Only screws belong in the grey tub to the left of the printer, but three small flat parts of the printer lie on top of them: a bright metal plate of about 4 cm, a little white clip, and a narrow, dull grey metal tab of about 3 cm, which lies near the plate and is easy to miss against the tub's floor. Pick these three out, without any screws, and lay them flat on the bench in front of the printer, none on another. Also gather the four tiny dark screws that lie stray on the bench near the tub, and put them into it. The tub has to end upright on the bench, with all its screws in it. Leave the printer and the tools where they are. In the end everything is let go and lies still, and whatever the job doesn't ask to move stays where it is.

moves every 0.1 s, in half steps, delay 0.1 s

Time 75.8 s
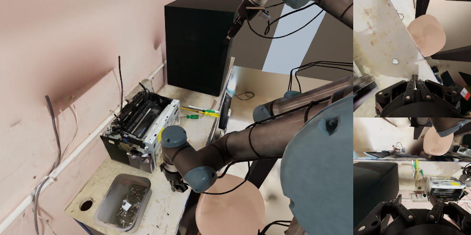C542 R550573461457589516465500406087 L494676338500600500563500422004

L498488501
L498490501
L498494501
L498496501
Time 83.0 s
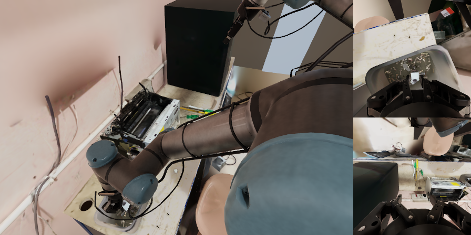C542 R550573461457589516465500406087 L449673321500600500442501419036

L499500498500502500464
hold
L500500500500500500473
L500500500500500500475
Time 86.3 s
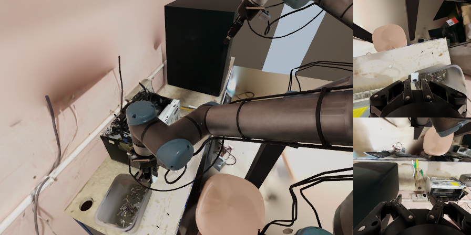C542 R550573461457589516465500406087 L479653341500600500447500415026

L626556660
L617568664
L598582645
L581590624
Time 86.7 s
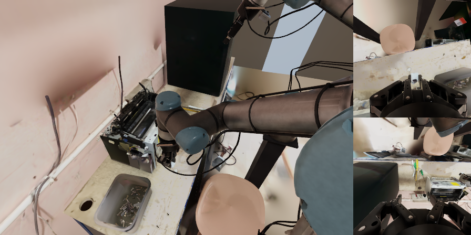C542 R550573461457589516465500406087 L493660360500600500448500415026

L555592586
L534594553
L518580527
L510568511
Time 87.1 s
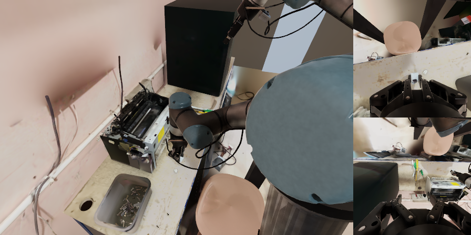C542 R550573461457589516465500406087 L500670371500600500448500415026

L505546502
L502530499
L501516497499500498514
L501510497499500498511
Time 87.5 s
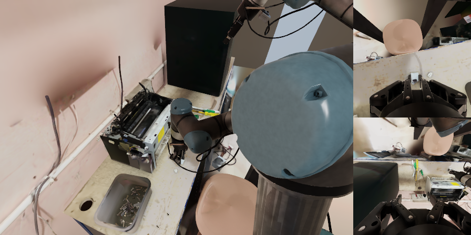C542 R550573461457589516465500406087 L500675371500600500448500415026

L501506497499500498511
L501504497500500500511
L499502498498500501510
hold
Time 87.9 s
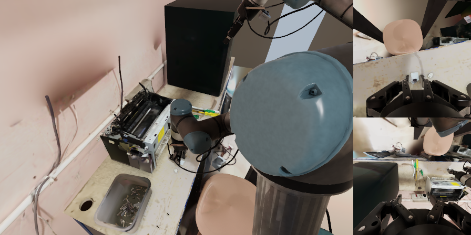C542 R550573461457589516465500406087 L500676371500600500448501415036

hold
hold
hold
hold
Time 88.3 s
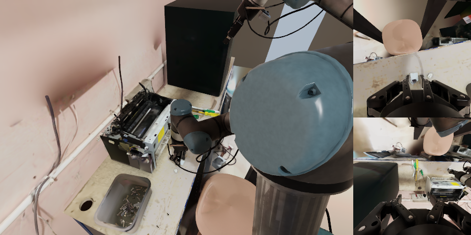C542 R550573461457589516465500406087 L500676371500600499448500415036

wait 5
L500484500
L499468498502502499500
L496424484502506499500
L494384472502510499500
L484370427500514500486
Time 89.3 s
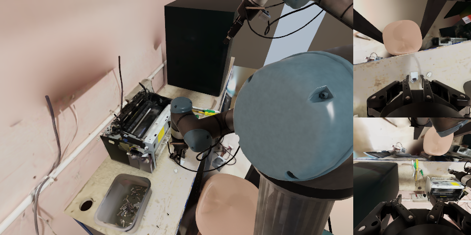C542 R550573461457589516465500406087 L500671370500600500447500416036

L477364389500518500486
L467394346500518500486
L462424314500518500490
L457458294500516500494
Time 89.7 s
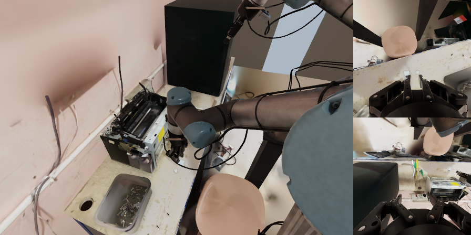C542 R550573461457589516465500406087 L497655357500600500441500420022

L456484284500516500500
L456520286500516500500
L458552292500518500500
L467594327500518500500
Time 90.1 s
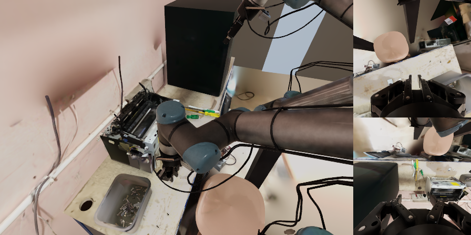C542 R550573461457589516465500406087 L491654332500600500435500424022

L475626362500518500500
L485624407500516500500
L494614443499512498500
L498580467499508498500
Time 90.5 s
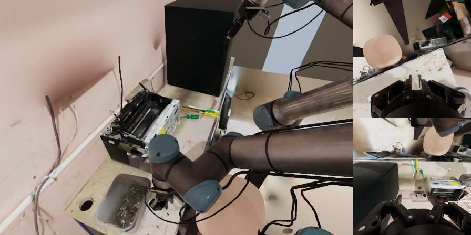C542 R550573461457589516465500406087 L488668317500600500430500429022

L500550483
L501528491
L501514496
L501508496
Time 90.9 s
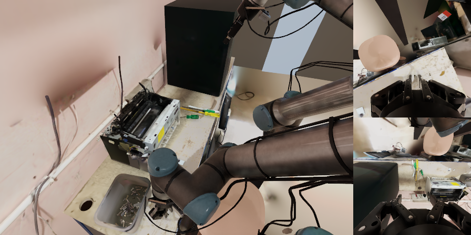C542 R550573461457589516465500406087 L488674315500600500429500430022

L501504497
L501504497
hold
hold
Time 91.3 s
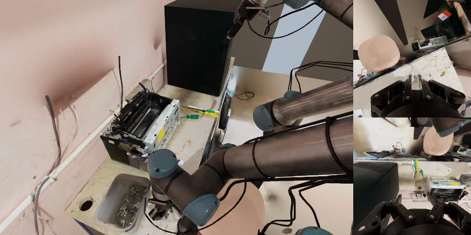C542 R550573461457589516465500406087 L488674315500600500429500430022

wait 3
L500502500
L500508500
L500510500500500500495
L500512500500500500495
L500510500500500500495
L500508500
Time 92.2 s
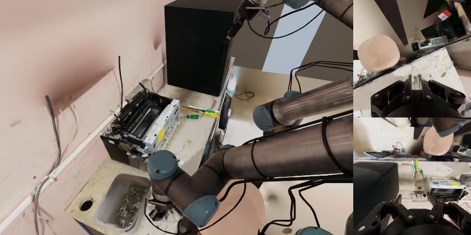C542 R550573461457589516465500406087 L488676315501600500429500430019

L500504500
hold
hold
hold
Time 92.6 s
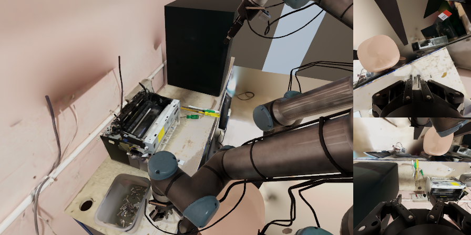C542 R550573461457589516465500406087 L488676315500600500429500430017

L500502500
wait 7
L499500498500500500483
L499498498500500500483
L499498498500500500483
L500498500
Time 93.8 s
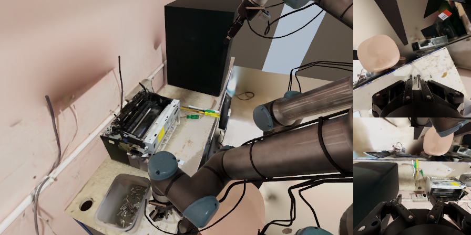C542 R550573461457589516465500406087 L488676314500600500429500430009

L502500499500500500492
hold
L500494500
L500490500
L500488500
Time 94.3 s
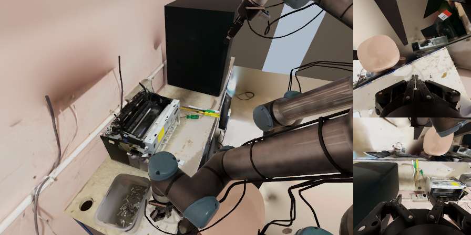C542 R550573461457589516465500406087 L488676314501600500429500430005

L498486501
L499488503
L499492503
L499494503
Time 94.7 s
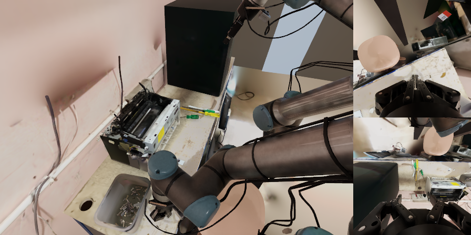C542 R550573461457589516465500406087 L488675314501600500429500430004

L499496503
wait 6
L500490500500498500496
L500480500500494500496
L496450499500486500496
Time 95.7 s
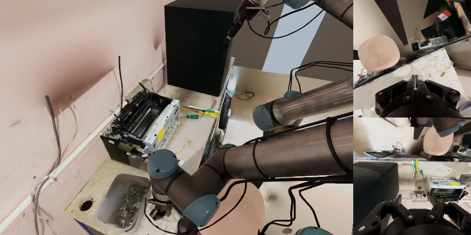C542 R550573461457589516465500406087 L488674314500600500429500430004

L491422499500476500496
L466396500500462500496
L442376500500450500496
L404388501500444500496
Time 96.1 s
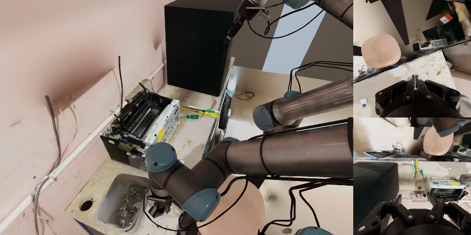C542 R550573461457589516465500406087 L486664315500600500437500422004

L374404503500440500496
L348442504500440500496
L333474503500442500496
L337522502500440500496
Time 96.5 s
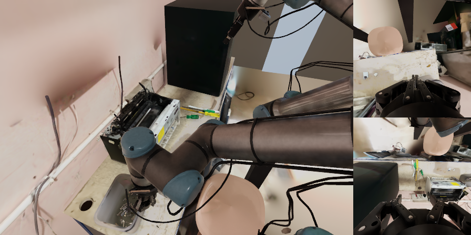C542 R550573461457589516465500406087 L470654316500600500458500409004

L345558501500438500496
L379590501500442500496
L411610501500446500496
L444602499500458500496
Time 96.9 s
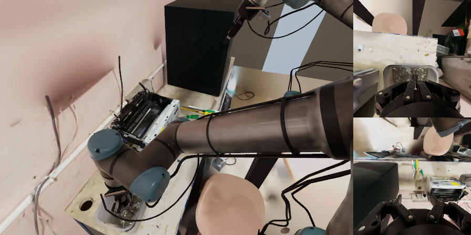C542 R550573461457589516465500406087 L453660316500600501481501402004

L470586498500468500496
L484560497500480500496
L492538496499488498496
L499522496497494499518
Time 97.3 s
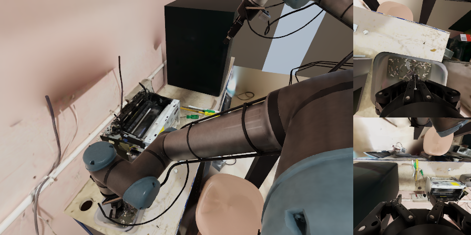C542 R550573461457589516465500406087 L449670317500600501494501400004

L501514496497496499518
L501508496500498500518
L499504498500498500518
L499504498500500500512
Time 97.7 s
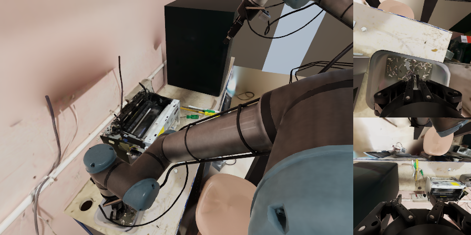C542 R550573461457589516465500406087 L449671316500600500495500400023

L501502497
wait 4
L500482500
L500466500
L517452511
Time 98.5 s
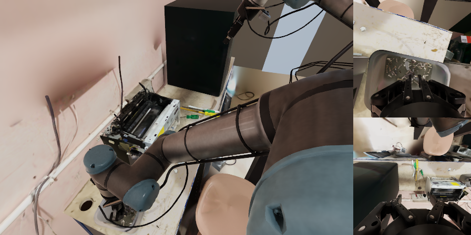C542 R550573461457589516465500406087 L450671316500600500495500400022

L534442524
L551466535500498500500
L566494542
L555522533
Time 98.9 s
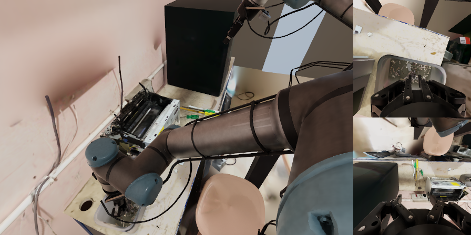C542 R550573461457589516465500406087 L454666318500600500495500400022

L539544524
L521538516
L510530509
L504518505
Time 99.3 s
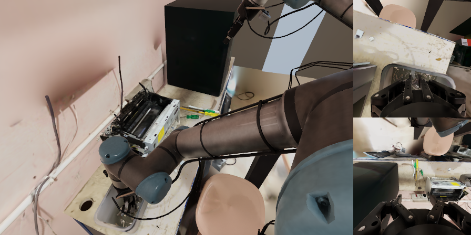C542 R550573461457589516465500406087 L458670321501600500496500400022

L501510504
L501504504
hold
hold
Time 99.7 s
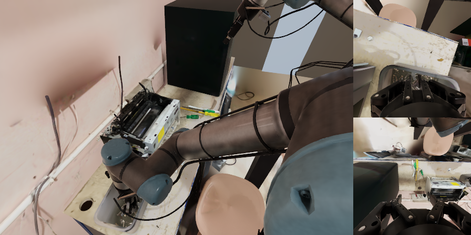C542 R550573461457589516465500406087 L459671321500600500496500400022

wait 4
L499504498
L499510498501498502500
L499512498
L499516498
L499512498
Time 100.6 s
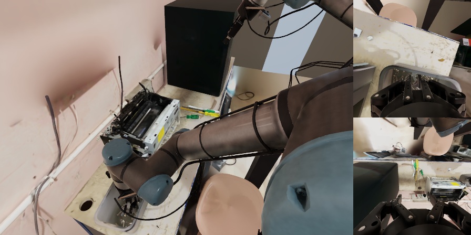C542 R550573461457589516465500406087 L459672321500600500496500400022

L499510498
L500506500
L500504500
L500502500500500500478
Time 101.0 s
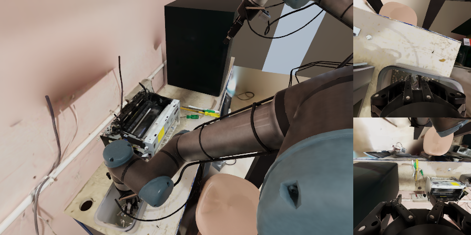C542 R550573461457589516465500406087 L459673321500600500497500400022

L500502500500500500478
L499502498500500500478
hold
L499502498500500500487
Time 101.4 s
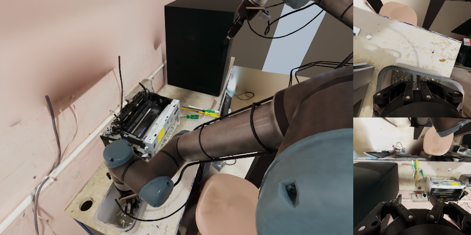C542 R550573461457589516465500406087 L459673321500600500497500400012

L499500498499500498489
L499492498499500498489
L499482498499500498489
L500470500
L500458500
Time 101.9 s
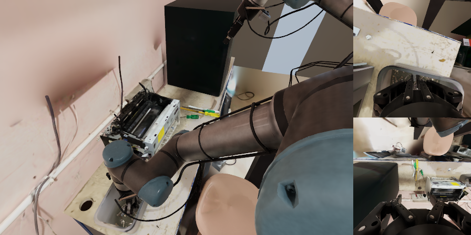C542 R550573461457589516465500406087 L459673321501600500497500400012

L499456503
L499460503
L499470503
L499478503
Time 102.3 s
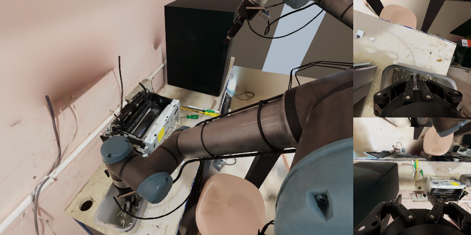C542 R550573461457589516465500406087 L459668321501600500497500400012

L499486503
L499490503
L499492503
L499494503
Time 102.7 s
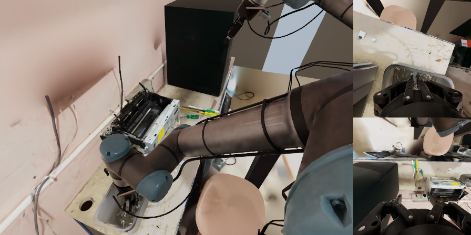C542 R550573461457589516465500406087 L459667321501600500497500400012

L499494503
L498496501
hold
hold
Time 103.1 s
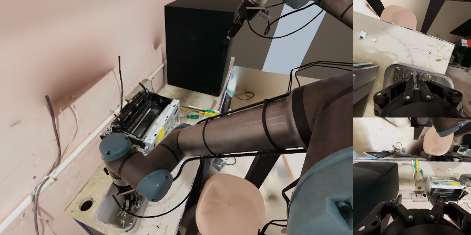C542 R550573461457589516465500406087 L459666321500600500497500400012

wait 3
L501490502500508500490
L503478503500516500490
L508442510500538500490
L512408515500560500490
L521396522500572500490
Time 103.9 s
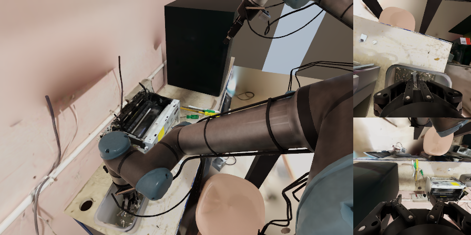C542 R550573461457589516465500406087 L459662322500600500487500401012

L529392528500578500490
L552428543500560500490
L573462554500542500490
L602504576500524500490
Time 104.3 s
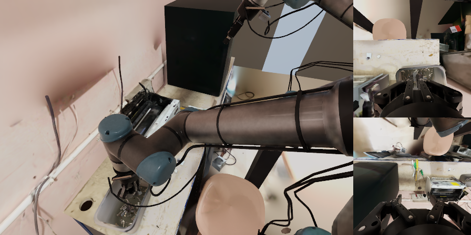C542 R550573461457589516465500406087 L463651326500600500460500408012

L627534592500512500490
L637548614
L640552632
L631546650
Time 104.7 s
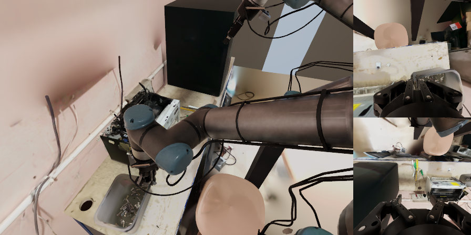C542 R550573461457589516465500406087 L477655338500600500455500411012

L623540664
L610534675
L601528683
L592526688
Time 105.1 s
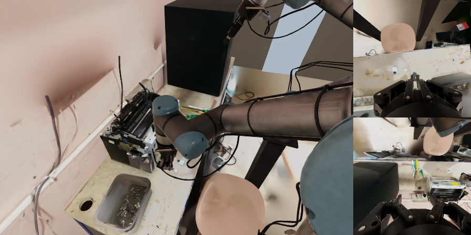C542 R550573461457589516465500406087 L491659357500600500455500411012

L585528688
L571546659
L557562628
L538576586
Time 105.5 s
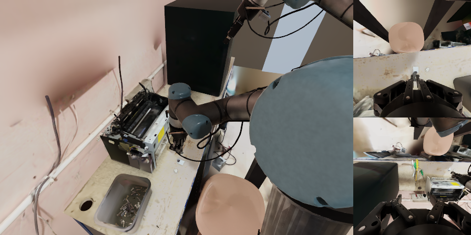C542 R550573461457589516465500406087 L501663378500600500455500411012

L523586551
L514576527
L507564514
L506546504
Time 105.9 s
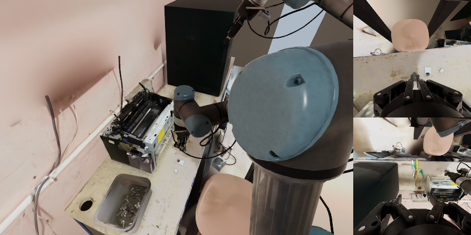C542 R550573461457589516465500406087 L503672384500600500455500411012

L504530501
L504518499498500501514
L504512499498502501511
L502508499498502501511
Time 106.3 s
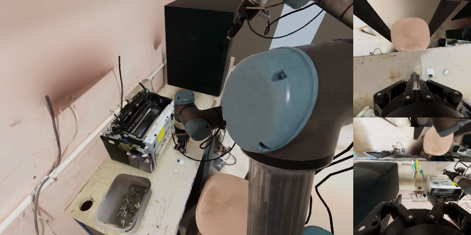C542 R550573461457589516465500406087 L503675385500600500455500411012

L502506499500500500511
L502502499500500500509
hold
hold
